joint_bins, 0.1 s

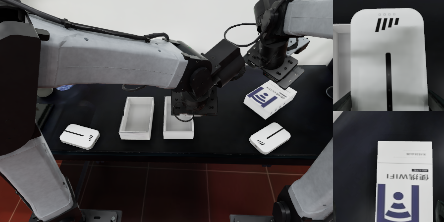R joints 3 97 72 -42 21 51, 393 -270 113, 38 -33 -86, -77 -64 -10, 97. L joints -54 100 70 -39 -23 -49, 283 -45 95, 52 -4 -86, -2 -100 3, 63. Camera -94 -8 519, 65 6 -76, 4 -100 -4

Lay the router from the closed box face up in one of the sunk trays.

128 128 127 129 128 128 254 128 129 129 127 128 128 147
